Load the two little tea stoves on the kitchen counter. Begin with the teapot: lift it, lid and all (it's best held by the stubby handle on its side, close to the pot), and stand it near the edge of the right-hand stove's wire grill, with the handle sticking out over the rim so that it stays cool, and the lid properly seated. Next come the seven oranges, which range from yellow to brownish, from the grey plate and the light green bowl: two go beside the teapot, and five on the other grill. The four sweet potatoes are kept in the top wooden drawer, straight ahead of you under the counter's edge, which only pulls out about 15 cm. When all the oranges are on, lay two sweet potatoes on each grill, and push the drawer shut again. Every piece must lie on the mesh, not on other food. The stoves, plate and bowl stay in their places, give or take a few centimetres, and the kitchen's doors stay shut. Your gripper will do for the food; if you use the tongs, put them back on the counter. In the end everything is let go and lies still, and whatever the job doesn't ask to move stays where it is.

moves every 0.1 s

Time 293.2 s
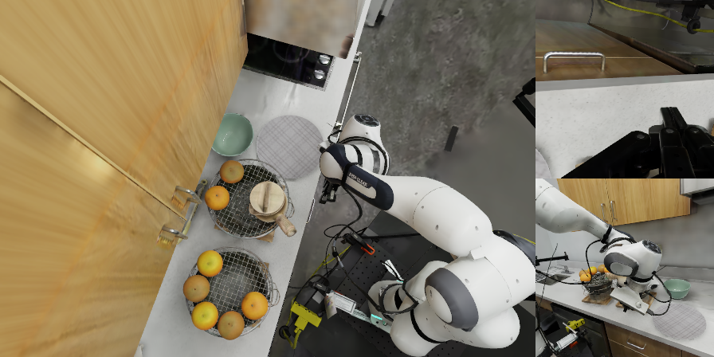C575 R545798313476587457486453413003e596672249

R515533516499502503500
R514536516500503504500
R512538517500503505500
R512543518500504507490
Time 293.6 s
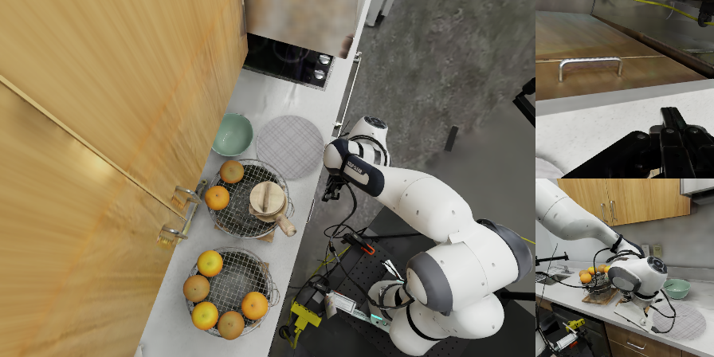C575 R548808317469585457486452413003e589675255

R512535515500502504498
R511539514501503506498
R506540515502503508500
R504545517503504511500
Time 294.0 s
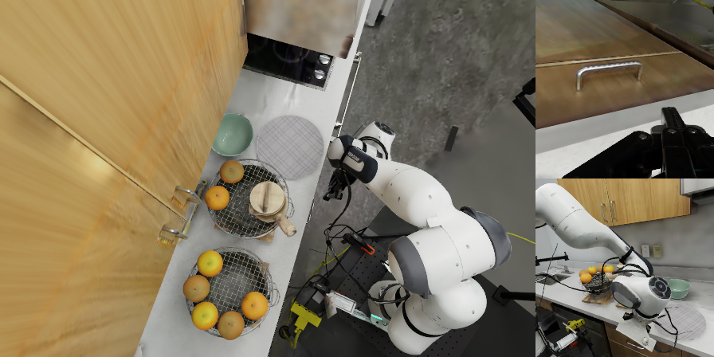C575 R551819320460583460486452413000e583679263

R504536513502503508500
R500540511502503509500
R493540511503503510500
R489541511504503512500
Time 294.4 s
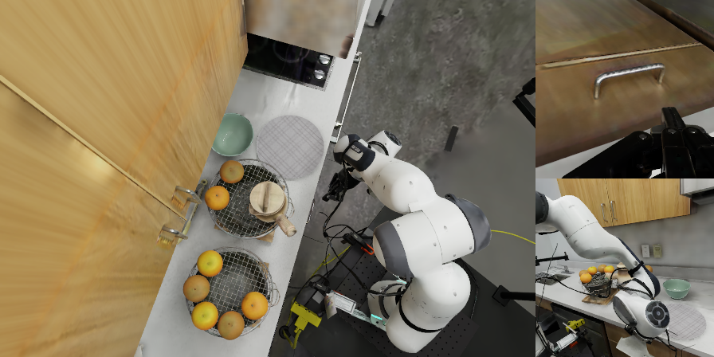C575 R551830322450579465487454412000e578684271

R492533509503502508500
R491529507502501507500
R489524506502501506500
R486520506502501506500
